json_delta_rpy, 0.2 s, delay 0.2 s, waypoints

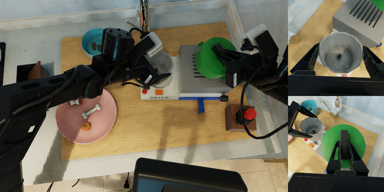R 481 -120 238, 64 57 -52, 67 -75 1, 14. L 482 38 152, 51 -65 -56, -76 -64 5, 84. Camera 208 44 702, 30 4 -95, 13 -99 0

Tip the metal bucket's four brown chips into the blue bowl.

{"right": {"position": {"x": 0.9, "y": -1.0, "z": -0.1}, "rotation": {"roll": 0.0, "pitch": 0.1, "yaw": 0.0}, "grip": 0.00}, "left": {"position": {"x": 1.6, "y": -11.9, "z": -16.0}, "rotation": {"roll": 1.9, "pitch": -1.4, "yaw": -1.7}, "grip": 0.45}}
